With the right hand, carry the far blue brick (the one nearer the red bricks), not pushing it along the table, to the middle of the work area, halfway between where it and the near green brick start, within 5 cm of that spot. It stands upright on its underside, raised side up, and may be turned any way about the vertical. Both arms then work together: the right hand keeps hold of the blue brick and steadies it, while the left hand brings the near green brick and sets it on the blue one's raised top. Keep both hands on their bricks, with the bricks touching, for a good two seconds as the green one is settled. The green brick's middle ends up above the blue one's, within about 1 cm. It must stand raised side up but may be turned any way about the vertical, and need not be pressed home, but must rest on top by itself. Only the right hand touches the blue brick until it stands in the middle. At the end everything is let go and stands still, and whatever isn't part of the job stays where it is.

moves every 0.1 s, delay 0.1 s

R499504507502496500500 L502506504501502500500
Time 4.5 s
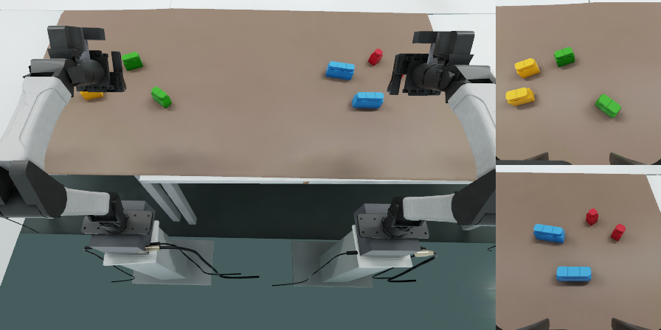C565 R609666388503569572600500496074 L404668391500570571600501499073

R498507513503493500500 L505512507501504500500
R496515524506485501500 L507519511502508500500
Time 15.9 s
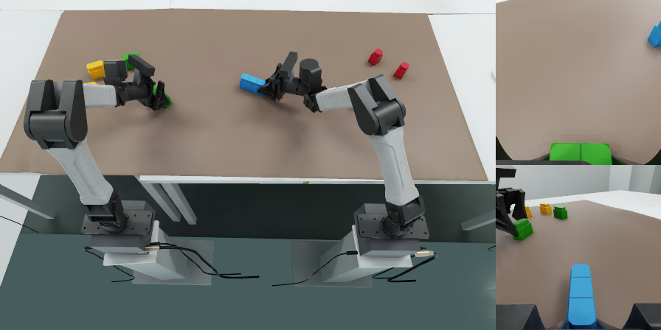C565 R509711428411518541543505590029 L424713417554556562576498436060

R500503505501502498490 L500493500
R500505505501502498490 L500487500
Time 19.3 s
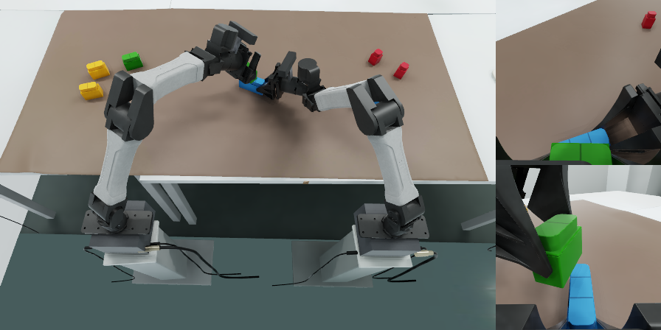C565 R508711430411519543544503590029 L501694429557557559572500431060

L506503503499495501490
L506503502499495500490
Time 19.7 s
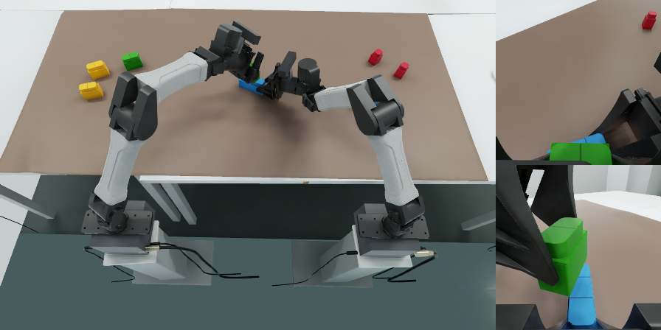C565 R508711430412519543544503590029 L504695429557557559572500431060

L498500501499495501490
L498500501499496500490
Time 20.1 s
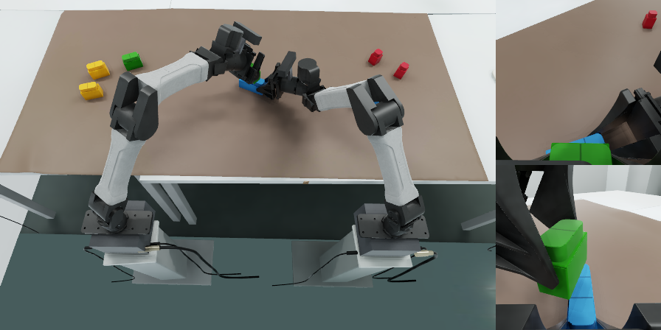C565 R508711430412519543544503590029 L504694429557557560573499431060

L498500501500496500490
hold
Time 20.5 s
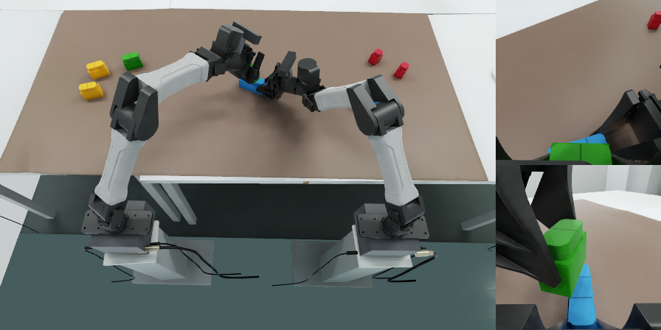C565 R508711430412519543544503590029 L503695429555557561575499434060

hold
hold
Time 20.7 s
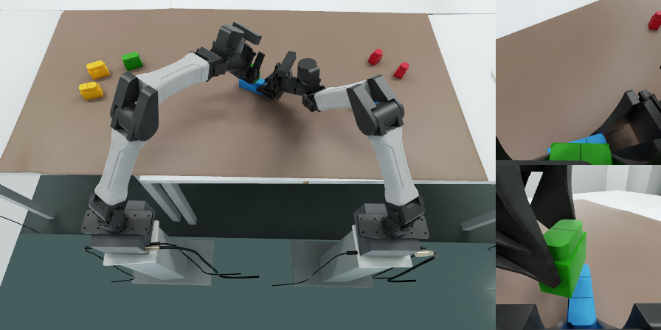C565 R508711430412519543544503590029 L503695429554557562575499434060

hold
R500501500 L503503505
L505506510
L506507511
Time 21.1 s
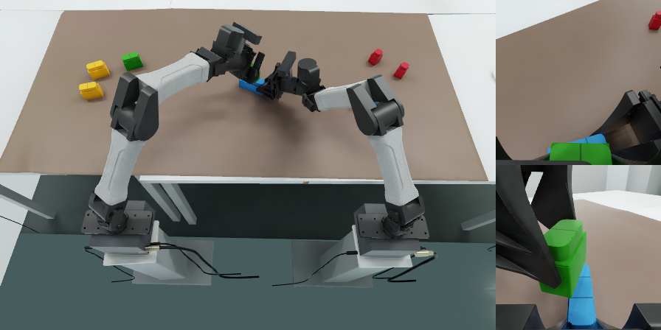C565 R508711430412519543544503590029 L504695430555557562575500434060

L504509508
L501510504
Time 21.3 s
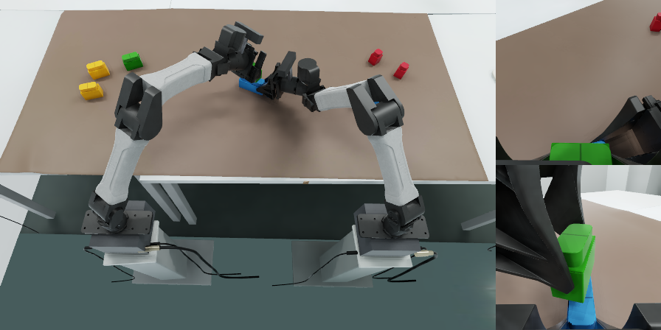C565 R508711430412519543544503590029 L505697432555557562575500434060

L500506503
L500505503
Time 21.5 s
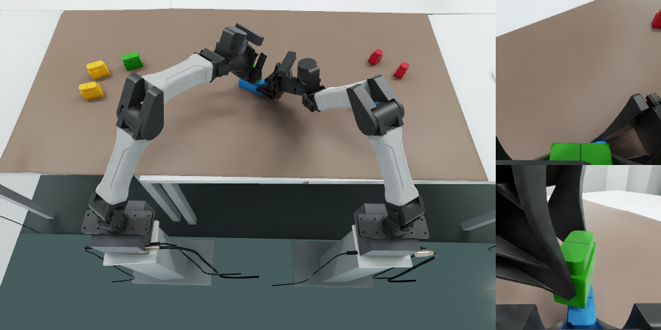C565 R508711430412519543544503590029 L505698432554557561575499434060

L500506503
L500505503
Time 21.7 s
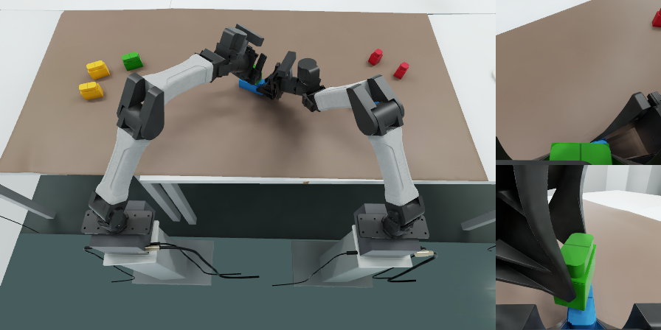C565 R508711430412519543544503590029 L505699432554558561575499434060

L499508502
L498510501
L499510501
L499509502
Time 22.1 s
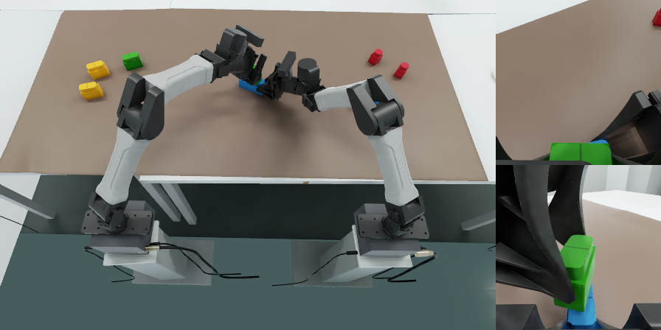C565 R508711430412519543544503590029 L505700431554558561575499434060

L499505502
L499505502
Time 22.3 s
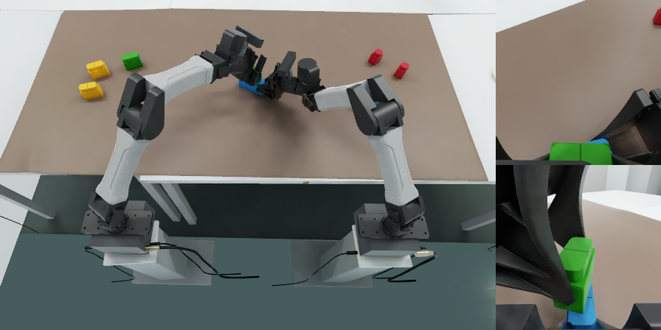C565 R508711430412519543544503590029 L505700431554558561575499434060

L499505502
L499505502
L499505501
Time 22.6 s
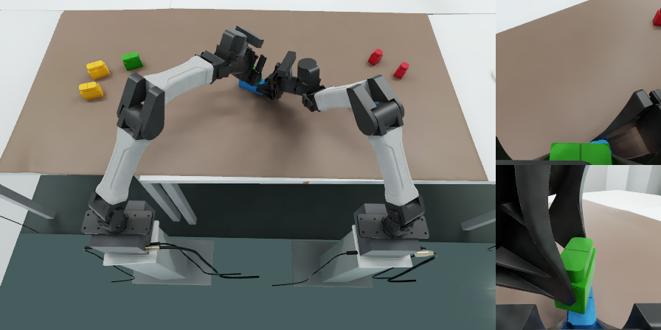C565 R508711430412519543544503590029 L506700432555557562575499434060

L499505500
L498505499
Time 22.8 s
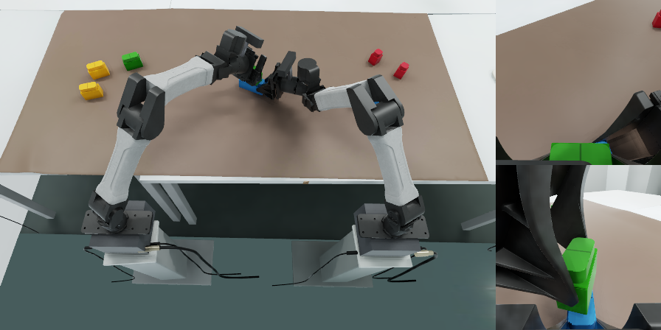C565 R508711430412519543544503590029 L506700432555556562575499434060

L498505498
L499505498
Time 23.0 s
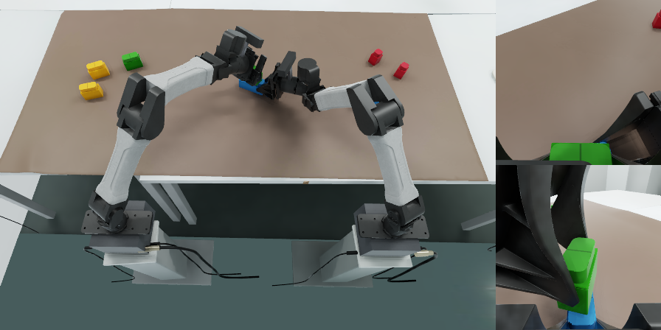C565 R508711430412519543544503590029 L506700432555555563575499434060

L498505497
L497505497498501502490
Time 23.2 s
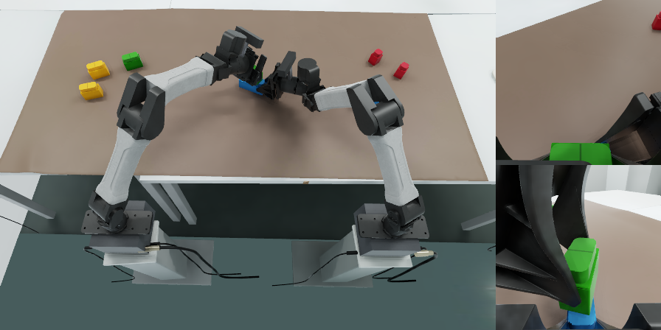C565 R508711430412519543544503590029 L506700433555555563575499434060

L497505497498500502490
L498505496498501502490
L498503498498501502490
R500500500 L499502500498501502490
L499502500498501502490
L499502500498501502490
L499502500498501502490
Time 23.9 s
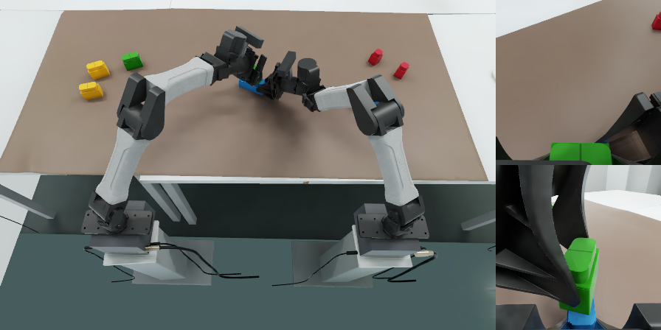C565 R508711430412519543544503590029 L506700433555555563575499434060

hold
hold
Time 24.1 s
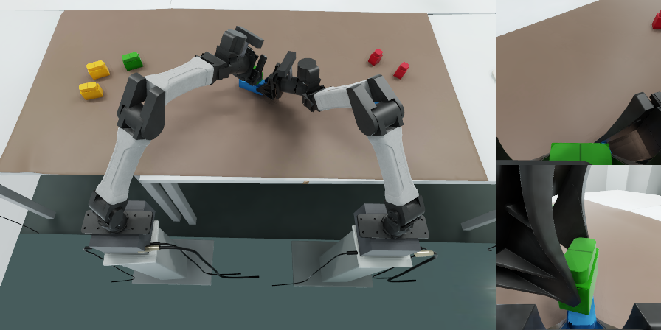C565 R508711430412519543544503590029 L506700433555556562575500434060

hold
hold
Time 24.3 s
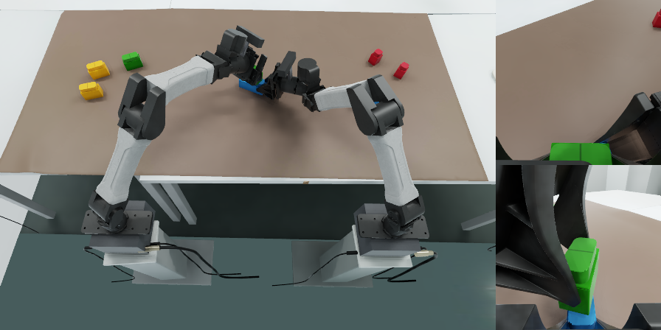C565 R508711430412519543544503590029 L506700433555556562575500434060

hold
hold
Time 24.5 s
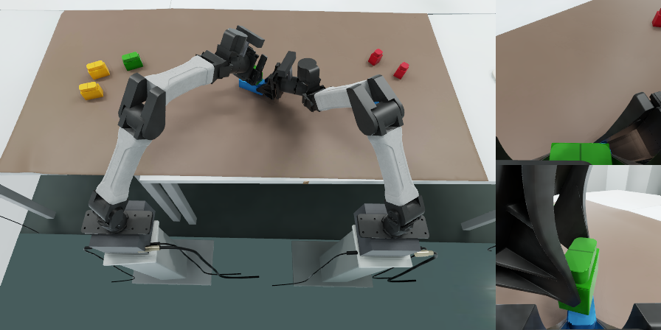C565 R508711430412519543544503590029 L506700433555557562575500434060

hold
hold
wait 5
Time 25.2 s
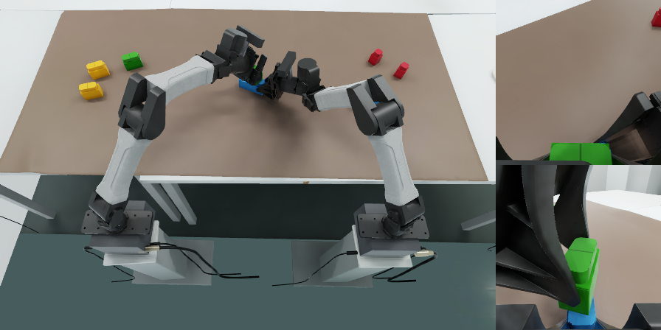C565 R508711430412519543544503590029 L506700433555557561575500433060

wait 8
L500499500
L499496501
L499496501500499500515
L499497501500499500515
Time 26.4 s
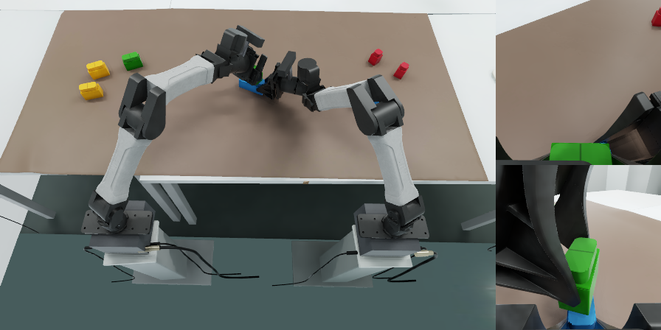C565 R508711430412519543544503590029 L506700433555557561575500433060

L499497501500499500515
L501491503
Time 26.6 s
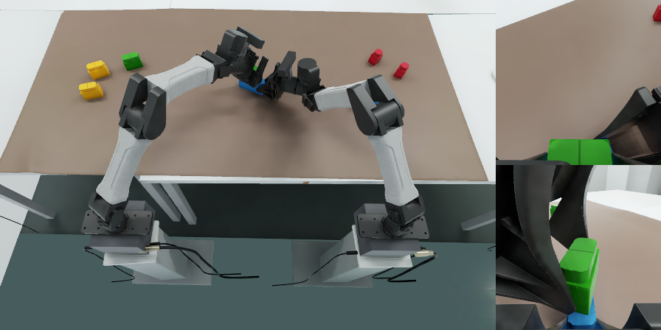C565 R508711430412519543544503590029 L505703431554560559574500433075

L502485505504499497500
L502485505503499497500
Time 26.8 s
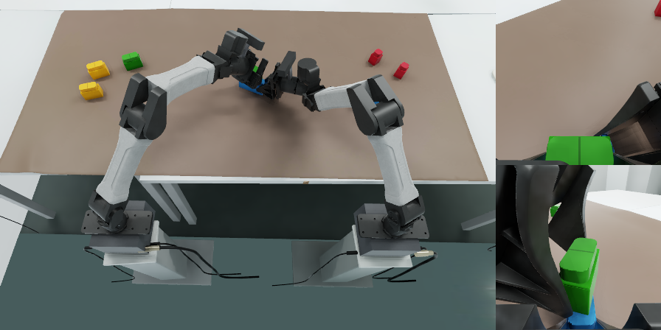C565 R508711430412519543544503590029 L505703431553560559574500433075

L503485505503499497500
L502482504503499497500
L501478504504499497500
L501472503504499497500
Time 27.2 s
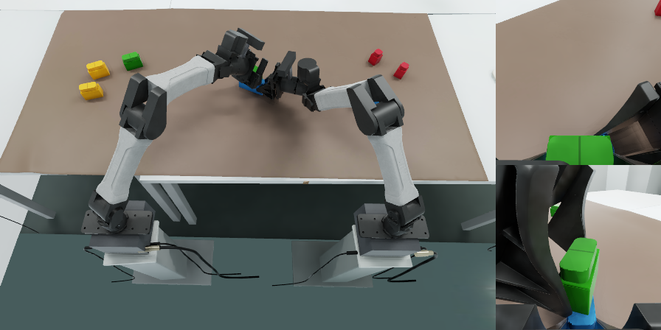C565 R508711430412519543544503590029 L505703431553561559574500433075

L499466501504499497500
R500498500 L497458498504499497500
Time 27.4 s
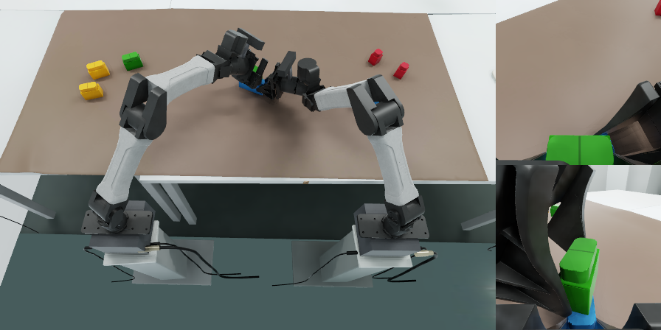C565 R508711430412519543544503590029 L505703431553561559574500433075

R499497501502500501490 L494450495505499497500
R498492503504500502540 L490443489505499496500
